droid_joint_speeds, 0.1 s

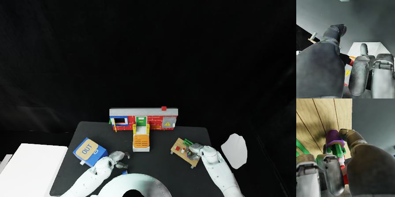R joints 7 -69 78 96 -124 22 16, 410 -366 93, -2 12 -99, -100 -3 2, 30, tips -52 -72 199, -50 -113 199, -26 -72 102, -8 -80 92, 10 -88 83. L joints 9 -46 56 113 -119 13 -14, 357 92 61, -1 -51 -86, 100 2 -3, 46, tips -48 70 195, -48 125 195, -23 77 100, -6 82 91, 13 89 80. Camera -47 -36 1183, 68 -1 -73, 2 -100 3

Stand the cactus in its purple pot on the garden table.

[-0.04, -0.02, 0.03, 0.03, 0.02, 0.00, -0.02, 0.81, 0.000, 0.000, 0.000, 0.000, 0.000, 0.000, 0.000, 0.000, 0.000, 0.000, 0.000, 0.000, 0.000, 0.000, 0.000, 0.00, 0.00, 0.00, 0.00, 0.00, 0.00, 0.00, 0.52, 0.000, 0.000, 0.000, 0.000, 0.000, 0.000, 0.000, 0.000, 0.000, 0.000, 0.000, 0.000, 0.000, 0.000, 0.000]
